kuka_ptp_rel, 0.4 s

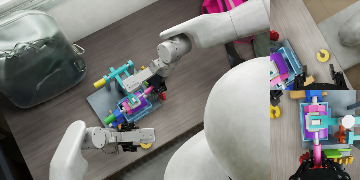R joints 79 33 -113 -98 45 41 28, 347 -48 115, -1 26 -97, 100 6 0, 15. L joints -19 54 57 -109 9 6 -56, 232 87 99, -11 -54 -83, -89 43 -16, 53. Camera 52 198 1220, 27 -16 -95, -51 -86 0

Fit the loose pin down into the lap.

R: GRIP(0.0)
L: PTP_REL {A1 0.28, A2 -3.16, A3 1.34, A4 2.18, A5 0.35, A6 6.22, A7 -1.04}
L: GRIP(54.1)
